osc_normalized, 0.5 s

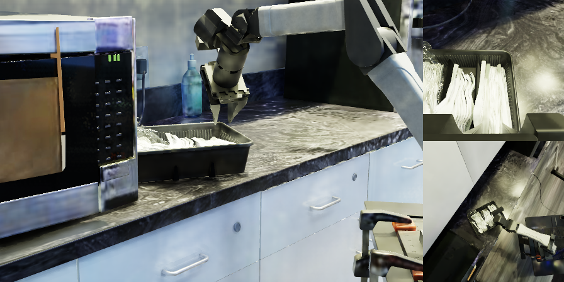R 322 451 117, 65 26 -71, 42 -91 4, 30. Camera -1020 291 387, 96 13 -23, 14 -99 0

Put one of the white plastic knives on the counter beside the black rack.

[0.341, 0.094, -0.060, 0.063, -0.129, 0.010, 0.20]
